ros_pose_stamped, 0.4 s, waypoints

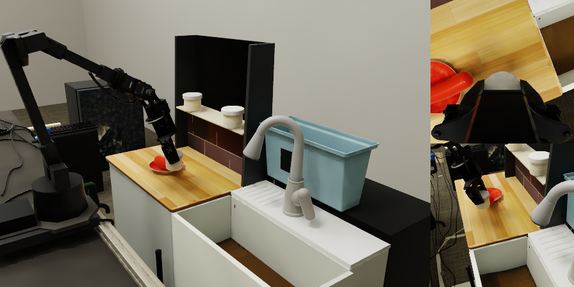R 263 -17 84, 33 -12 -93, -36 -93 -1, 43. Camera -154 -830 427, 52 79 -33, 83 -56 -1
pose: {position: {x: 0.2629, y: -0.0168, z: 0.0837}, orientation: {x: 0.966, y: -0.183, z: 0.178, w: 0.029}}
gripper: {position: 0.0434}

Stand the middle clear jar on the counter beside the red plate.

pose: {position: {x: 0.2594, y: -0.0196, z: 0.0512}, orientation: {x: 0.969, y: -0.178, z: 0.171, w: 0.034}}
gripper: {position: 0.0000}
